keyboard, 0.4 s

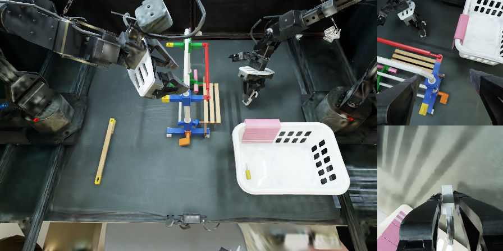R 190 640 465, -27 85 -46, 77 47 43, 11. L -28 367 329, 74 63 24, 33 -2 -94, 59. Camera 674, -2 87 50, 100 2 0

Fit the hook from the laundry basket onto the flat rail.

R> f9 w1 e1 x11
